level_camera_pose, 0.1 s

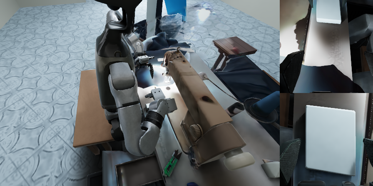R 79 562 346, -15 88 45, 95 1 30, 82. L 25 500 505, 21 62 -75, -96 -1 -27, 82. Camera 587, 0 78 63, 100 0 0
R520640336485588545595501530082 L506625376521562425404499473082

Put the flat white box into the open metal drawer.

R520644336485588545595501530082
